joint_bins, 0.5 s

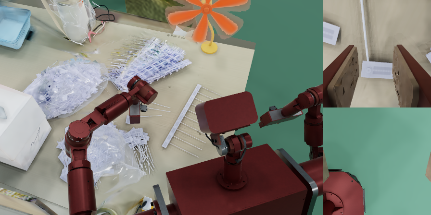R joints 144 -65 -82 -116 32 132 9, 338 -411 60, 25 2 -97, -2 -100 -3, 74. L joints -23 94 18 -54 -93 73 44, 554 145 50, 14 4 -99, -96 23 -13, 23. Camera -138 226 1161, 52 -16 -84, -29 -96 0

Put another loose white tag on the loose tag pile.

128 128 128 128 128 128 128 255 140 142 134 163 124 123 140 53
